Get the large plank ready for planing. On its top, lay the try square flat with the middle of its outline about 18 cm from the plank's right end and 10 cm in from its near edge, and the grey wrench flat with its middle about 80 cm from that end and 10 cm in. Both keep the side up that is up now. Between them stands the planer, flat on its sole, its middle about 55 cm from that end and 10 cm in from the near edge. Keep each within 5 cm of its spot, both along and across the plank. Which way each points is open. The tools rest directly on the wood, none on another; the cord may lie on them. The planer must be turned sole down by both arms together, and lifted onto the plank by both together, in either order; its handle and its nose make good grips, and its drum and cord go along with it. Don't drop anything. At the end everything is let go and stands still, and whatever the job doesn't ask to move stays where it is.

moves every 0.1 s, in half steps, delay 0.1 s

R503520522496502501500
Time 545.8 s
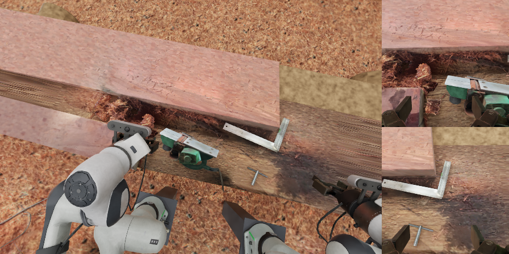C577 R623675239509590543598500479087e573622099 L450672280511588545597500477088e430625130

R503542542494506501500
R503542544494506501500
R502554559492508502489
R500558567491508504489
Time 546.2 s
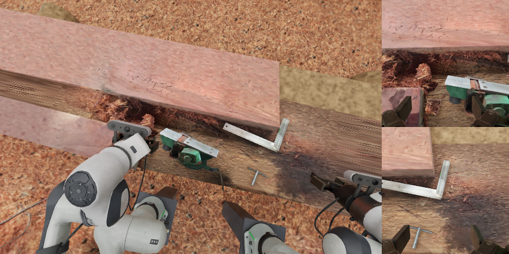C577 R624679243509591541598500478087e574618103 L450672280511588545597500477088e430625130

R500564578491510504490
R498548566493508504500
R498548568491510506494
R499548572491510506494
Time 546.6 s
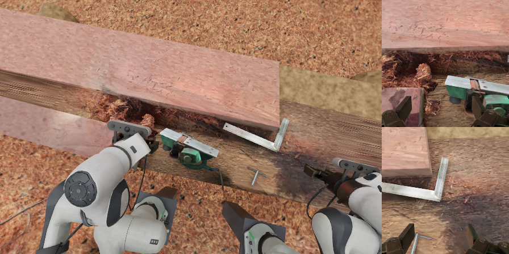C577 R625691251510593536597499474076e578608116 L450672280511588545597500477088e430625130

R501552580491510506494
R498540568493508506500
R497548570493508506500
R498552574493510506500
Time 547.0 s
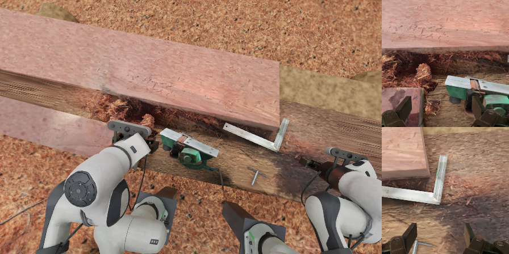C577 R625698258510594532596499472070e582601128 L450672280511588545597500477088e430625130

R498560578493512506500
R496548566495510505500
R498554566495508505492
R500560567495508505492
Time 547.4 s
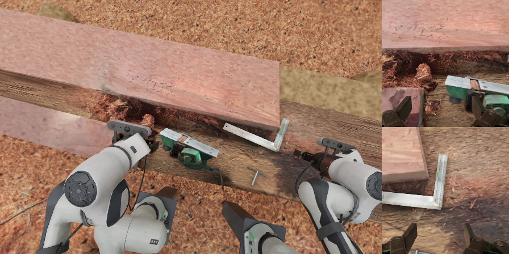C577 R625708266510596528595499468070e586597144 L450672280511588545597500477088e430625130

R503568569495510505492
R500554559497510505500
R502560559497508505500
R502566557497508503500
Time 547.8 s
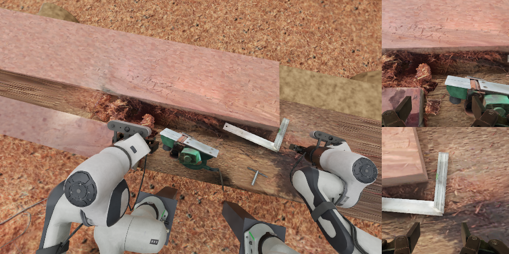C577 R626717272509596525594500465062e590596158 L450672280511588545597500477088e430625130

R504574558497508503500
R502560549497508503500
R504566548496508501500
R508566547496506501500
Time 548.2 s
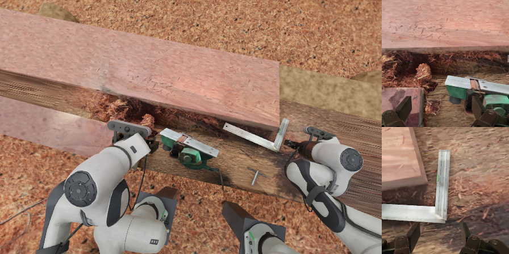C577 R625727277508597523593501463062e593596169 L450672280511588545597500477088e430625130

R508566545498506500500
R509564543
R508556539498504498500
R508544535
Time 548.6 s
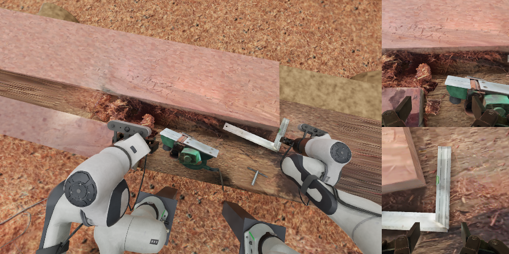C577 R626738281508598520592501461062e597599181 L450672280511588545597500477088e430625130

R507534531
R506524529500504498500
R504518526
R503516524
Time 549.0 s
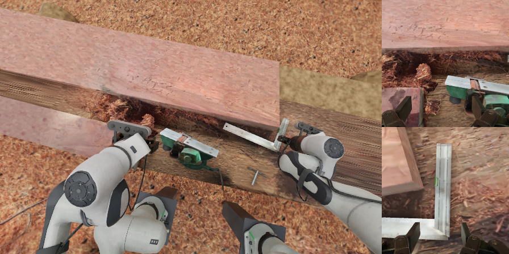C577 R626743283508598519592500460062e599601187 L450672280511588545597500477088e430625130

R503514522
R503516522
R502514520
R502508520
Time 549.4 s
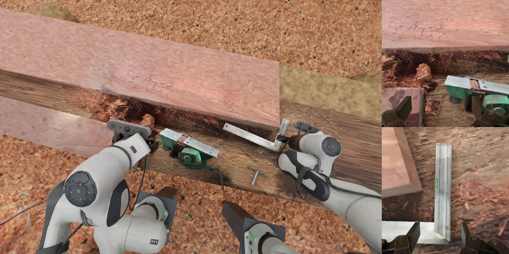C577 R626746285508598519592500460062e600603190 L450672280511588545597500477088e430625130

R502504518
R501500516
R501496514
R501496514
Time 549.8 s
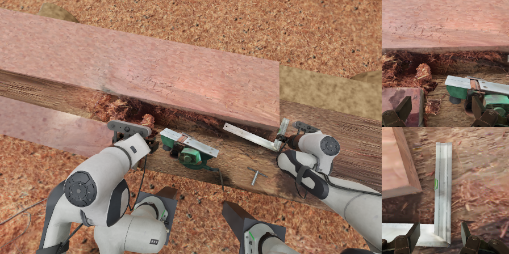C577 R626746285508598518592500460062e600603191 L450672280511588545597500477088e430625130

R501496514
R501498512
R500500508
R501502504
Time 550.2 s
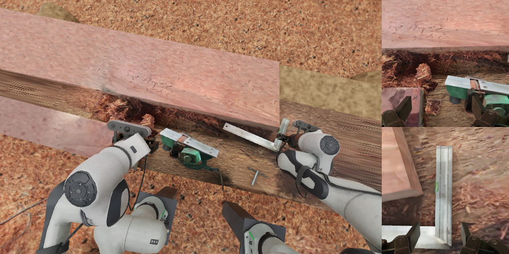C577 R626746286509598519591500459062e600603191 L450672280511588545597500477088e430625130

hold
hold
hold
hold
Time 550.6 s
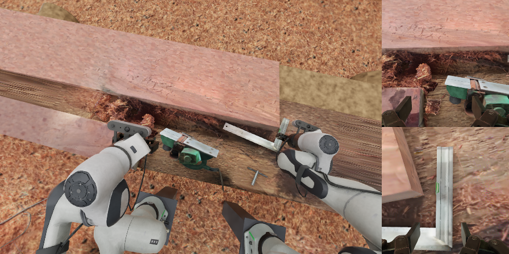C577 R626746287509598519591500459062e600604193 L450672280511588545597500477088e430625130

hold
R505524503500502500500
R508548507
R508550507
R508558510
R509554512
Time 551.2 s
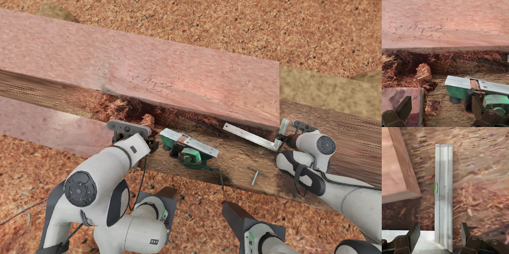C577 R627751287509598520591500459062e601606195 L450672280511588545597500477088e430625130

R509548512
R506540511
R506532509
R506524507
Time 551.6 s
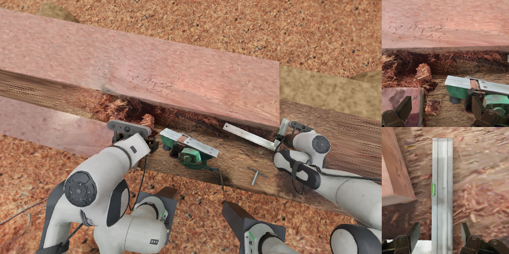C577 R627758289509598519591500459062e603609201 L450672280511588545597500477088e430625130

R506520507
R505518505
R505518505
R505518503
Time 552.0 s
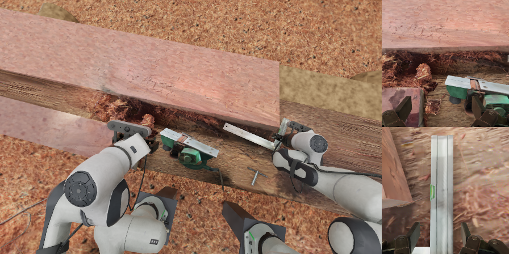C577 R628762290509598519591500459062e604612204 L450672280511588545597500477088e430625130

R503514503
R502508502
R502502502
hold
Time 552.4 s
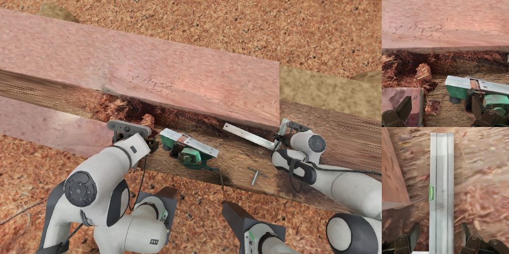C577 R628763290509598519591500459062e604613206 L450672280511588545597500477088e430625130

hold
hold
hold
hold
hold
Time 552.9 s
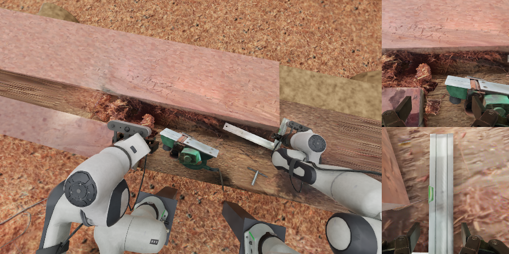C577 R628763290509598519591500459062e604613206 L450672280511588545597500477088e430625130

hold
R500500498500500500460
R500500498500500500460
R500500498500500500460
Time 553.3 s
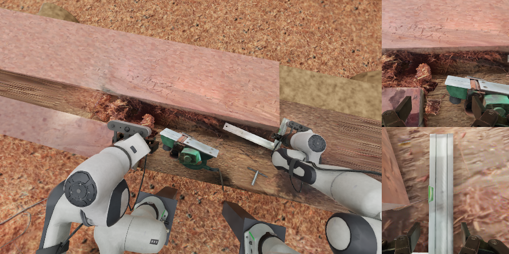C577 R628763290509598519591500459054e604613206 L450672280511588545597500477088e430625130

R500500498500500500460
R500500498500500500465
R500500498500500500465
R500500498500500500465
